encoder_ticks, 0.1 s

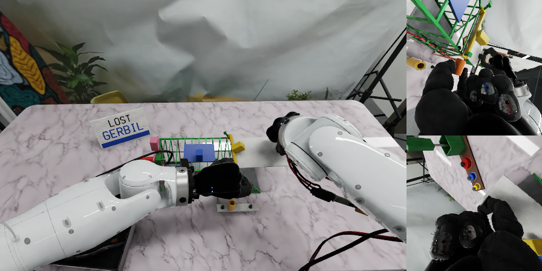R joints -56 -49 43 -96 -75 6 50, 552 -230 164, 7 -10 -99, -100 5 -7, 16, tips 3 -134 193, -3 -167 192, 4 -124 128, 12 -119 122, 28 -129 114. L joints 52 -61 -21 -81 122 -3 34, 451 -89 143, 51 -35 -78, 4 -90 43, 17, tips -22 142 183, -25 169 182, -11 135 117, 3 131 110, 8 131 91. Camera 160 -9 615, 69 1 -73, 2 -100 1
1411,1493,2537,951,1190,2113,2622,16,3,-134,193,-3,-167,192,4,-124,128,12,-119,122,28,-129,114,2638,1356,1814,1129,3438,2013,2430,17,-22,142,183,-25,169,182,-11,135,117,3,131,110,8,131,91

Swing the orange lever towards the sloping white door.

1411,1493,2537,951,1190,2113,2622,0,3,-134,193,-4,-168,192,4,-124,127,12,-119,122,28,-129,114,2578,1309,1840,1085,3457,1853,2311,16,-22,142,183,-25,169,182,-11,135,117,3,131,110,8,131,91
